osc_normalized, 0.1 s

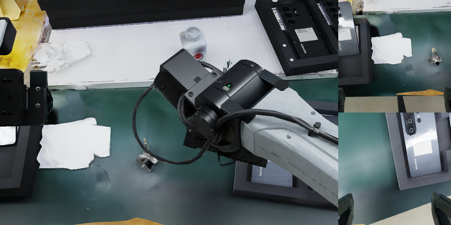R 280 -39 175, 33 -14 -93, -31 -95 3, 79. L 276 272 312, 45 0 -89, 0 -100 0, 98. Camera 0 17 764, 49 7 -87, 2 -100 -7

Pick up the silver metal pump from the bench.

[0.000, 0.075, -0.044, -0.006, 0.010, -0.033, -0.59, 0.000, 0.000, 0.000, 0.000, 0.000, 0.000, -1.00]
